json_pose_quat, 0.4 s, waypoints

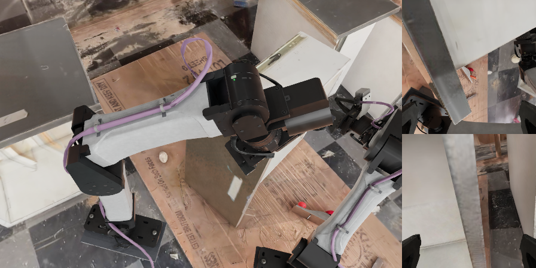R 495 -278 222, 58 81 -12, 77 -59 -23, 83. L 165 -80 472, 41 -24 -88, 61 -65 46, 86. Camera -153 -20 991, 50 12 -86, 24 -97 0
{"right": {"position": [0.495, -0.278, 0.222], "rotation": [0.368, -0.701, -0.262, -0.551], "gripper": 0.083}, "left": {"position": [0.165, -0.080, 0.472], "rotation": [0.197, 0.895, 0.372, 0.145], "gripper": 0.086}}

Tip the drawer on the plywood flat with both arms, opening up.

{"right": {"position": [0.514, -0.254, 0.219], "rotation": [0.373, -0.669, -0.306, -0.565], "gripper": 0.071}, "left": {"position": [0.167, -0.074, 0.447], "rotation": [0.156, 0.901, 0.377, 0.147]}}
